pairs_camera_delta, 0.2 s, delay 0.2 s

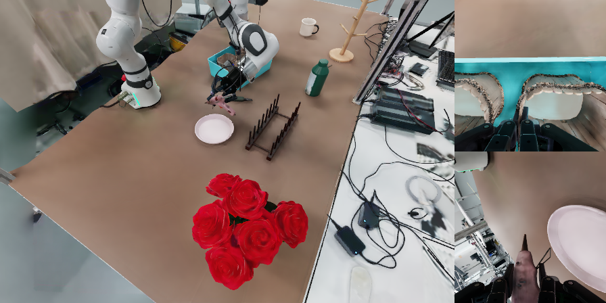R -63 -223 940, -74 65 17, 63 58 52, 33. L 66 -581 1261, 3 57 82, 71 -59 38, 4. Camera 776, -2 -58 -81

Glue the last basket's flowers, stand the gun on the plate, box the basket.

R: position x=-22 y=+53 z=+2 rotation rx=-8.0 ry=-0.9 rz=+3.1 grip=-32 | L: position x=-3 y=-1 z=+1 rotation rx=+0.1 ry=-0.3 rz=-0.1 grip=-4
